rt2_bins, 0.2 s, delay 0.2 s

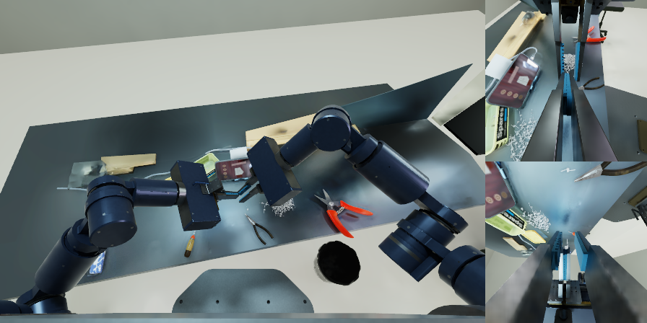R 422 1 130, -21 61 -76, -94 -34 -1, 17. L 417 26 143, 26 -72 -64, -94 -34 0, 0. Base. Head 0 57. Camera 157 -1 720, 54 0 -84, 0 -100 0

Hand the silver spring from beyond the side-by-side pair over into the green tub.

0 128 124 130 127 128 130 160 127 130 129 129 130 128 255 128 128 128 128 128
